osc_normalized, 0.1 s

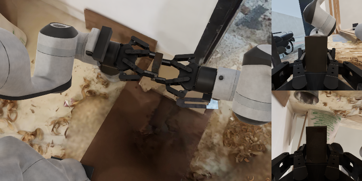R 372 -22 304, 9 97 -21, -99 5 -15, 43. L 367 4 338, -5 -100 0, -99 5 -15, 43. Camera 59 -19 946, 34 8 -94, 24 -97 0

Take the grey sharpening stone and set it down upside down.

[0.000, 0.000, 0.000, 0.000, 0.000, 0.000, 0.92, 0.000, 0.000, 0.000, 0.000, 0.000, 0.000, 0.78]
